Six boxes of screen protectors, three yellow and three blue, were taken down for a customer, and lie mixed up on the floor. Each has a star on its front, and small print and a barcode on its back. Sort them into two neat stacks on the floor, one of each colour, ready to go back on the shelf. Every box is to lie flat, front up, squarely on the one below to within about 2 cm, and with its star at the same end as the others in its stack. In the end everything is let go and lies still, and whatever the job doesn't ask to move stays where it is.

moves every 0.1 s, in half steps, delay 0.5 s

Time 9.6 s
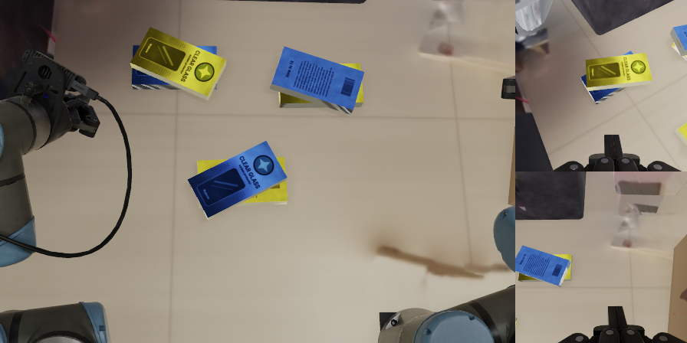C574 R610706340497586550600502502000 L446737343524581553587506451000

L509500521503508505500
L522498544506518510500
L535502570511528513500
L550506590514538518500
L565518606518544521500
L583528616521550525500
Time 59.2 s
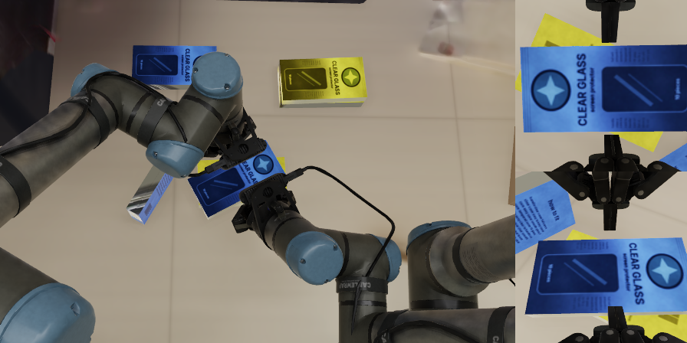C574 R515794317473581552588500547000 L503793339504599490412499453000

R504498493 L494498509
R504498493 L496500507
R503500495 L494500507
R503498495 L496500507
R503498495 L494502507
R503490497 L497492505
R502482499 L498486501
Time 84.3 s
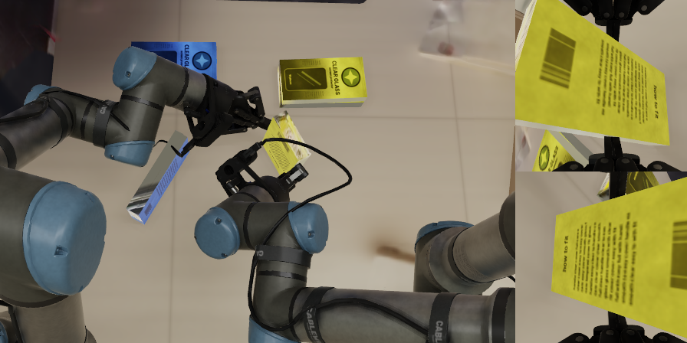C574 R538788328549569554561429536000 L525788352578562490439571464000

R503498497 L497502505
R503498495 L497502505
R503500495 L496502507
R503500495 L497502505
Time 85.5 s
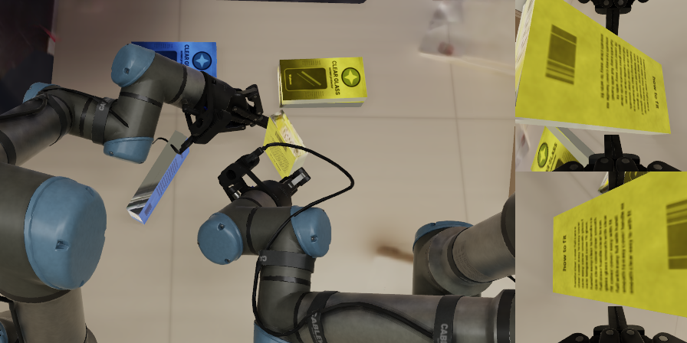C574 R539788327548569554561429535000 L524788353578562489439571464000

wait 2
R502500500492498515500 L500500500494498515500
R502500499487496530500 L500500502488498532500
R502500499482496541500 L500498502484496543500
R502502499484496541500 L500498502484496541500
R502502500484496541500 L500498500484496541500
R502502500484496543500 L500498498486498542500
R502500500484498543500 L500498498486498542500
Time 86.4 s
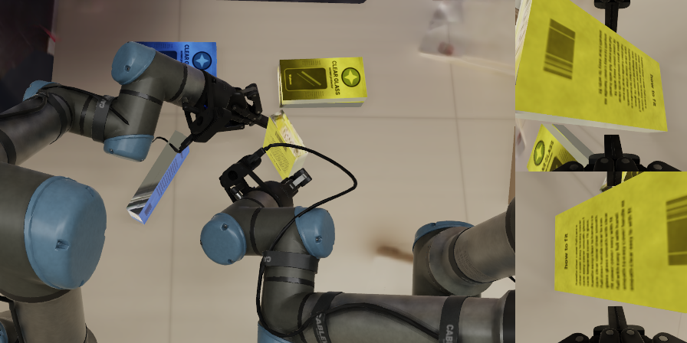C574 R539788326545572553564433538000 L524789354575565488436566462000

R502500500484498541500 L500502498486498542500
R501500502484498541500 L500500500484498541500
R500502502484498541500 L500500498484498541500
R501502502486500542500 L500502498484498541500
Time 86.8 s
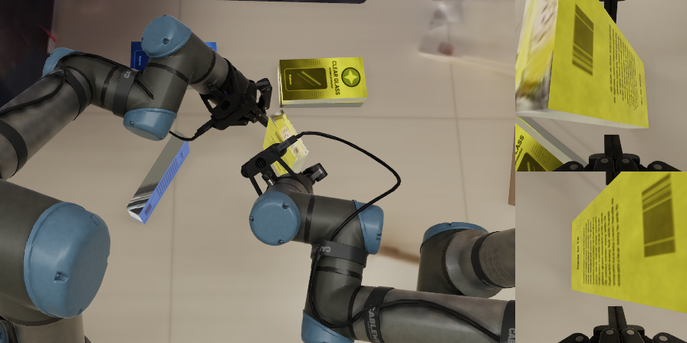C574 R540789326522586545578456545000 L523789354555581482422542454000

R500502500486500542500 L502502499485500544500
R502500500486502542500 L502500500485502544500
R500502502484502541500 L500500500486502542500
R501502502484502541500 L500500498484502541500
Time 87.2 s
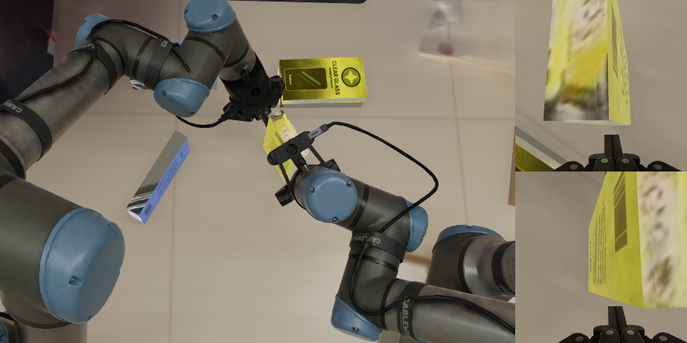C574 R540789326500593537585480550000 L523789354535590475415519451000

R500504502484502541500 L500502498484502541500
R502502500484502541500 L502500499484502543500
R500502500484502541500 L502500500486504542500
R501502502484504541500 L502500499486504542500
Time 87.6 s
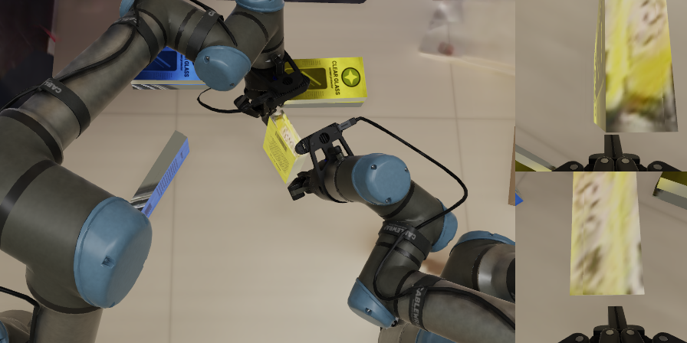C574 R540789326472592527586512550000 L523789354507593465414487450000

R500502502484504541500 L503502497484504541500
R499502504484506541500 L503502497484504541500
R499502504482504541500 L505500497484506541500
R499502504487504528500 L503500497489504528500
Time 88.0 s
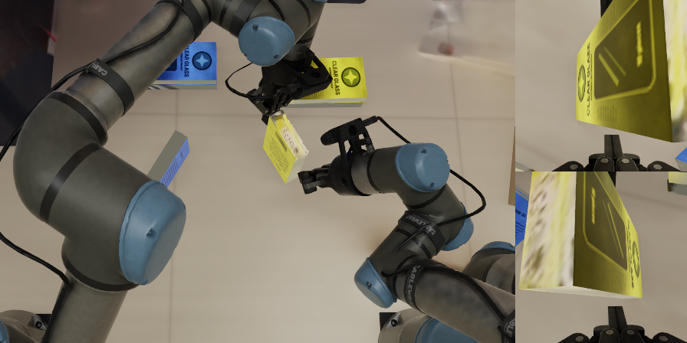C574 R540789326448584519580539546000 L523789354482588455421460454000

R500502502495502513500 L502502499494502515500
R497500503 L501502496
R499502506 L503502495
R496502509 L506500491
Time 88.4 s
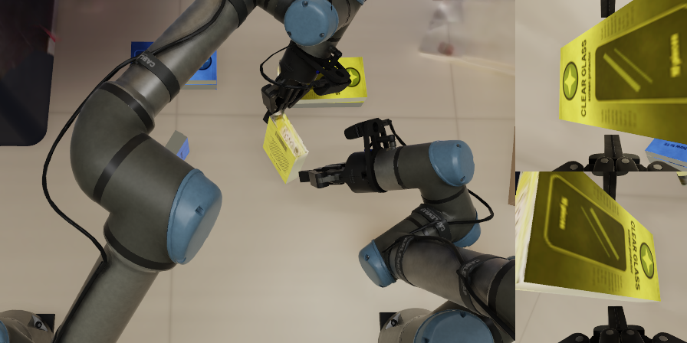C574 R539789326428568513567563539000 L524789354459575448433436461000

R495502511 L507498489
R496502509 L506496491
R496500507 L504498493
R499502506 L505496495
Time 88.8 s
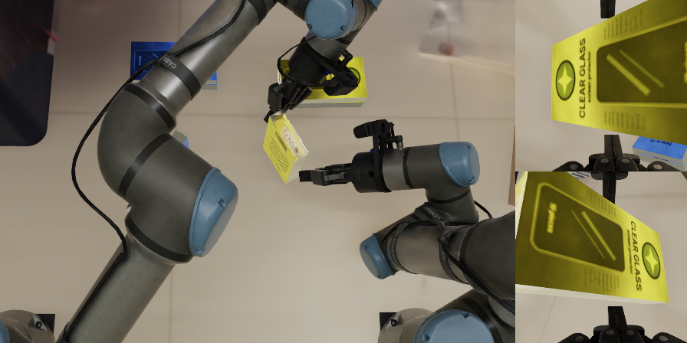C574 R539789327422562511561570536000 L524789354451568445439429465000

R499502506 L505496495
R499494504 L503488495
R499484504 L503480495
R499462504 L503460495
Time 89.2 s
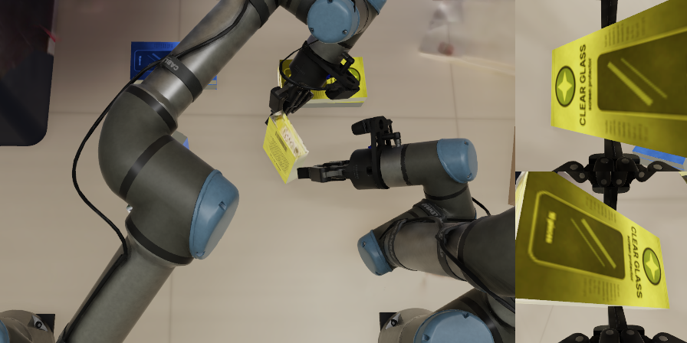C574 R538789328422562511561570536000 L525789352451568445440428465000

R499448506 L505444497
R499458504 L505456497
R499482504 L503478497
R499498504 L503500495
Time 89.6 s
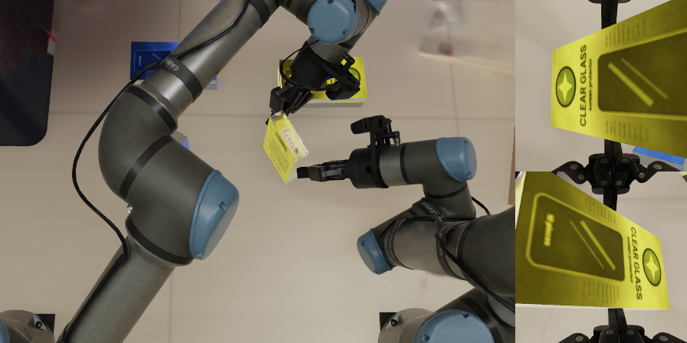C574 R538789328422562511561571535000 L525789352451568445440428465000

R499500504 L503500495
R499498504 L503498495
L503500495
L503500495
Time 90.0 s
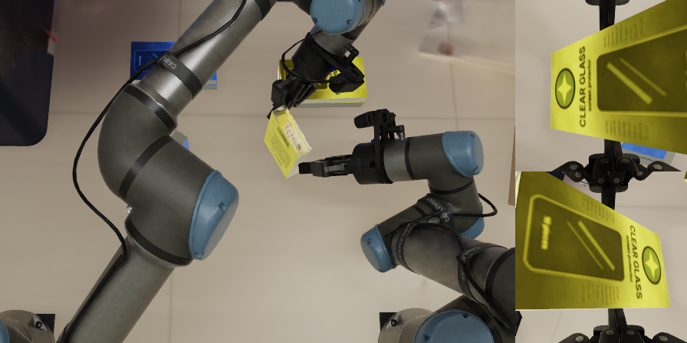C574 R538782328422562511561571535000 L525781352451569446439429464000

R499498504 L503498495
R499498504 L503498495
R499498504 L503498495
R499498504 L503496497
